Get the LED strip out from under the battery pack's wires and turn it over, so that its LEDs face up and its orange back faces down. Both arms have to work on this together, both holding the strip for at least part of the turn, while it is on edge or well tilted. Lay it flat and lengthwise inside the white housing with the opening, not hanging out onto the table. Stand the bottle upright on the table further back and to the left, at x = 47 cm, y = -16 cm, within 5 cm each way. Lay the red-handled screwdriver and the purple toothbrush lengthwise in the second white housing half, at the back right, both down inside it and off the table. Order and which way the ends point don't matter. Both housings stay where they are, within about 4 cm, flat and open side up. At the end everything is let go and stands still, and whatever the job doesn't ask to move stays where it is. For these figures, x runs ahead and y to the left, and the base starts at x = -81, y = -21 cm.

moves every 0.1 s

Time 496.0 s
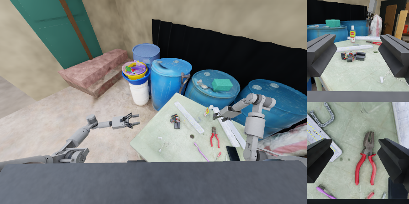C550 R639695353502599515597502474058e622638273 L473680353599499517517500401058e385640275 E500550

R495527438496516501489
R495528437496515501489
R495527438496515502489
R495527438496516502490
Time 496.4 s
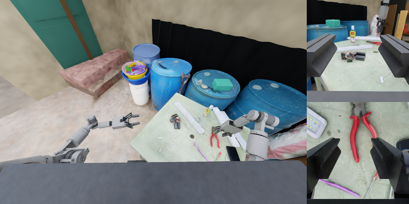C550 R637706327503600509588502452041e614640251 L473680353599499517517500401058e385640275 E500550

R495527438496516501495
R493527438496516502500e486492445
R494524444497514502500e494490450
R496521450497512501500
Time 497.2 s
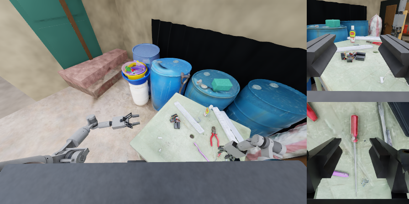C551 R635719295503600501570499429038e609634223 L472679352598499518518500402058e385639274 E500550

hold
hold
R498503499500500500494
R496505498500500500494
R494509495e509496488
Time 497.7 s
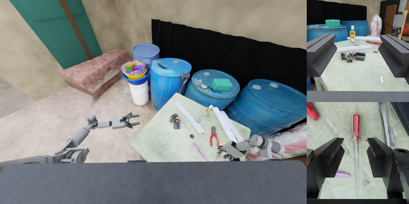C551 R634720296503600502570500429032e608634223 L472679352598499518518500402058e385639274 E500550

R491513492e511494484
R490515491
R490517492501499500500
R492518493e507496490
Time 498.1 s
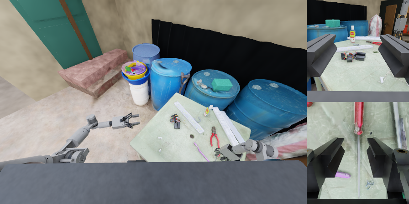C551 R630727293503600503570500429032e610632218 L472679352598499518518500402058e385639274 E500550

R495517495e513497493
R499513498
R500510500
R500507500
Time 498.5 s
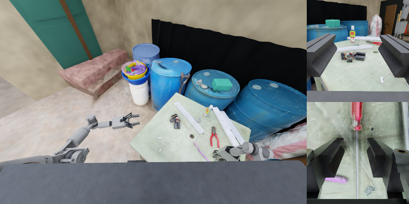C551 R629732291503600503570500429032e613631216 L472679352598499518518500402058e385639274 E500550

R500505500e514499499
R500503500e514499499
hold
hold
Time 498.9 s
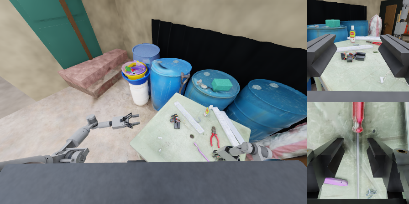C551 R629733292503600503571500429032e616631216 L472679352598499518518500402058e385639274 E500550

hold
R500500500500500500467
R500500500500500500467
R500500500500500501480
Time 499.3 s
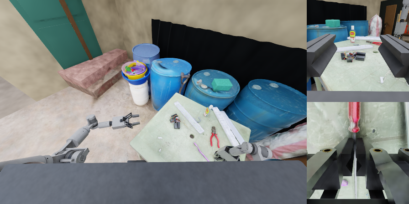C551 R629733292503600503571500429004e616631216 L472679352598499518518500402058e385639274 E500550

hold
hold
hold
R501495500
R502490501
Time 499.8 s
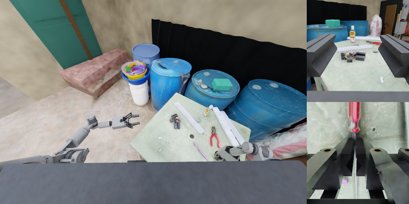C551 R629732292502600503571501429004e617631217 L472679352598499518518500402058e385639274 E500550

R505483506500498500496
R509478510500497500496
R517477521500492500496e531504517
R525477529500487500496e541505526
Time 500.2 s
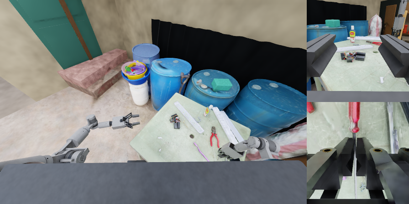C551 R635723297502600502577500436004e626632221 L472679352598499518518500402058e385639274 E500550

R535481539500482499496
R537486545500479500496
R542486550501478500496
R542487549500478500496
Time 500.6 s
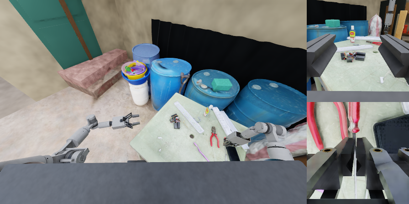C551 R651717316501600503594500465004e645631239 L472680352598499518518500402058e385639274 E500550

R542487549500478500496
R541487549500479500496
R541490548501480500496
R538493547501482500496
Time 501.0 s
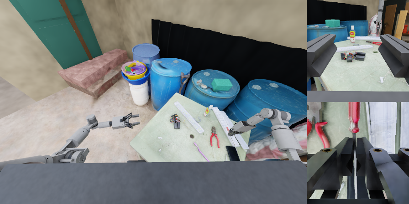C551 R668713336500600502600500497004e659626259 L472680352598499518518500402058e385639274 E500550

R532497538500487500496
R525501532500491500496
R516504521501495500496
R509504512
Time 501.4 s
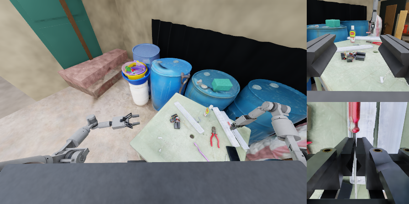C551 R677714348500600503600500509004e663622272 L472680352598499518518500402058e385639274 E500550

R503503505
hold
hold
hold
R501503503
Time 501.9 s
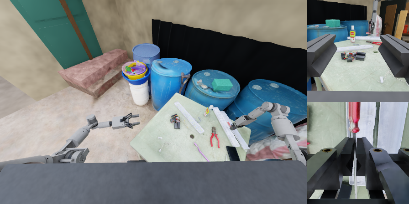C550 R679716346500600503600500508004e662623271 L473680353599499517517500401058e385640275 E500550

R501506504
R501512507
R502517510
R501520511500499500496
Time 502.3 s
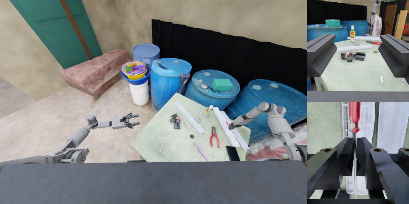C551 R679721352500600503600500510004e661623277 L472680352598499518518500402058e385639274 E500550

R501522511
R501520508
R500517506
R500514503
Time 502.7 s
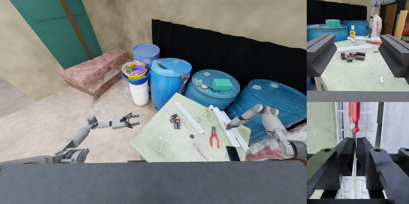C551 R679729355500600503599500510004e658623282 L472680352598499518518500402058e385639274 E500550

R500510501
R500506500
R499504500
R499502501500500501514
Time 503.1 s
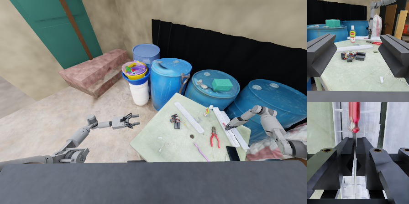C551 R679732354500600503599500510004e657623283 L472680352598499518518500402058e385639274 E500550

R500501500500500501508
R500501500500500500507
hold
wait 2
R499496500
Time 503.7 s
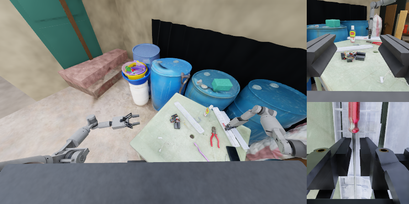C551 R679731355499600503599500511012e657623283 L472680352598499518518500402058e385639274 E500550

R500492500
R496484496
R492476493
R484471484500499500526
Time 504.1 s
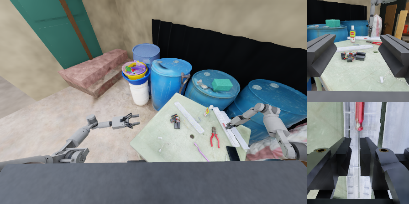C550 R677723351500600503600500510015e659624276 L473680353599499517517500401058e385640275 E500550

R477469477501499500526
R469475471503497501518
R462483463504495501500
R459493459505493502500
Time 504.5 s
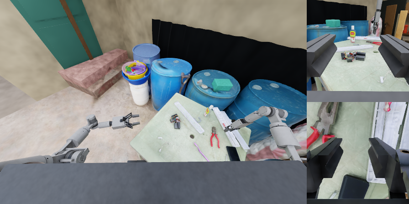C550 R663713339498600509599501515036e659627256 L473680353599499517517500401058e385640275 E500550

R456499457507492503500
R455503456508492503500
R454505455509491503500
R455505456509491503500
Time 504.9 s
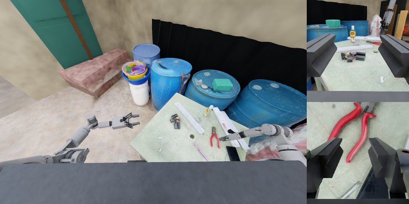C550 R644714321492597522596502528036e652625227 L473680353599499517517500401058e385640275 E500550

R454505455508491503500
R454505456508491503500
R454505456509492503500
R457508459507493502500
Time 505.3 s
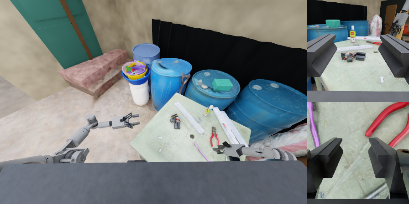C550 R624716303484593532591501542036e643617202 L473680353599499517517500401058e385640275 E500550

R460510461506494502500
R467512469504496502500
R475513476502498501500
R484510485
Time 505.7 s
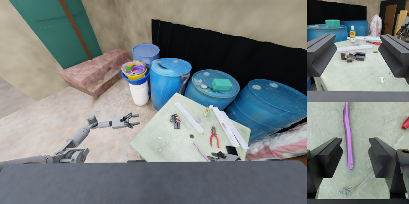C551 R611720293480591537587500549036e637609192 L472679352598499518518500402058e385639274 E500550

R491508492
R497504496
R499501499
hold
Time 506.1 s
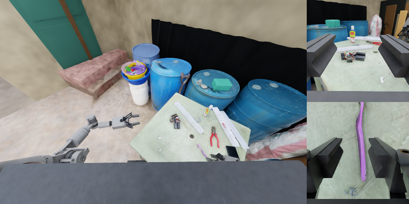C551 R609721291480591537587500549036e636609191 L472679352598499518518500402058e385639274 E500550

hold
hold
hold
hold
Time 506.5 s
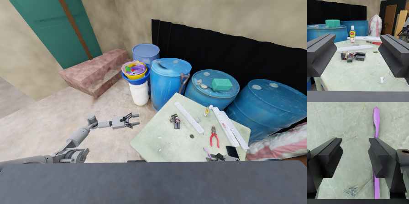C551 R609721291480591537587500549036e636609191 L472679352598499518518500402058e385639274 E500550

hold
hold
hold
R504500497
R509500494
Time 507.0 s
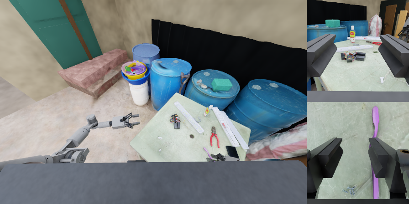C551 R611721290480591537587500549036e637607191 L472679352598499518518500402058e385639274 E500550

R518500489
R525500484500499501500
R527501481500498501500
R528501482
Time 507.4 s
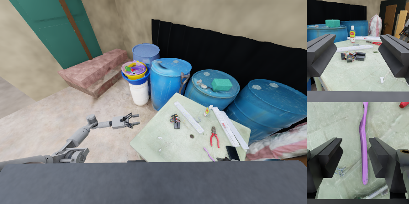C551 R621721284478590537586500550036e647600189 L472679352598499518518500402058e385639274 E500550

R521500487
R513500491
R506500496
hold
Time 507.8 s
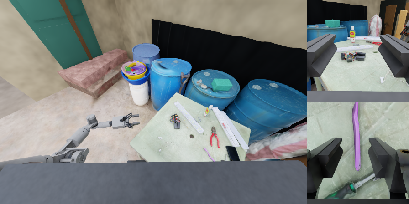C551 R626721281478591537586500550036e652596189 L472679352598499518518500402058e385639274 E500550

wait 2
R498502503500499500500
R496504506
R495508509500498499500
R494511512500497499500
